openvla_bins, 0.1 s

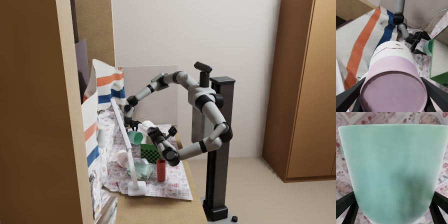R -264 164 2092, 14 97 22, -63 25 -73, 84. L -83 115 1652, -40 -41 82, 39 73 55, 65. Base. Camera 930, 0 -94 -34

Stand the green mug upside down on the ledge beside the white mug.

126 122 124 128 127 130 121 128 128 128 128 128 128 71 128 128 128
